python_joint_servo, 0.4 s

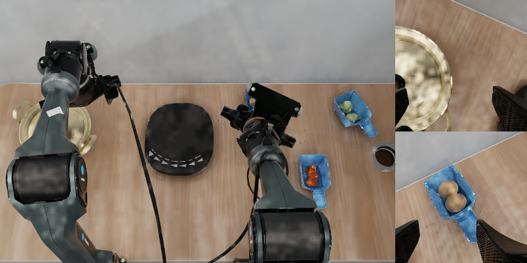R joints 0 84 -38 -37 12 62, 345 -172 86, 63 -9 -77, -36 -91 -19, 60. L joints 3 102 -78 7 66 -21, 356 213 122, 14 10 -99, 42 -91 -3, 94. Camera -120 -42 976, 44 1 -90, 1 -100 0
right.servo_j([0.009, 1.466, -0.658, -0.638, 0.214, 1.085])
right.gripper.move(0.060)
left.servo_j([0.054, 1.782, -1.356, 0.115, 1.157, -0.370])
left.gripper.move(0.094)

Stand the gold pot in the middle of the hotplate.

right.servo_j([-0.136, 1.450, -0.534, -0.788, -0.080, 0.928])
right.gripper.move(0.046)
left.servo_j([0.149, 1.767, -1.358, 0.213, 1.096, -0.529])
left.gripper.move(0.089)
